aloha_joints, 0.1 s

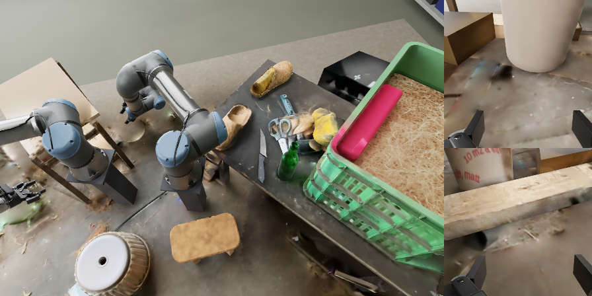R joints -48 -179 -66 -17 145 -82, 469 339 101, -49 66 -57, 80 60 0, 87. L joints 33 -168 -83 -76 64 163, -9 671 96, 78 -40 -49, -46 -89 0, 87. Camera -388 -448 1364, 48 10 -87, 11 -99 -5
[0.576, -2.929, -1.445, -1.332, 1.121, 2.850, 1.00, -0.831, -3.131, -1.150, -0.305, 2.535, -1.428, 1.00]

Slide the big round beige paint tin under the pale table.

done
